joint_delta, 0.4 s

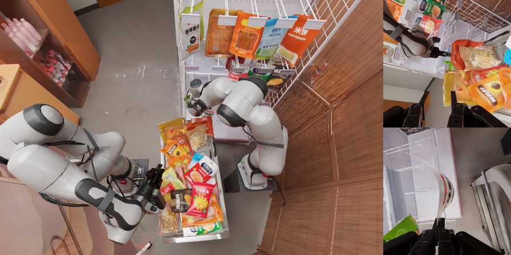R joints 67 31 -29 -129 7 155 140, 450 -115 121, 11 -18 -98, -96 25 -15, 3. L joints -118 -26 -38 -166 39 97 -74, -45 151 360, 84 -41 -35, -45 -17 -88, 35. Camera -244 9 1275, 42 -3 -91, -5 -100 1

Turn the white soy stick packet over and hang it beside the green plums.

R510582493572478446519497 L500500500500500500500499
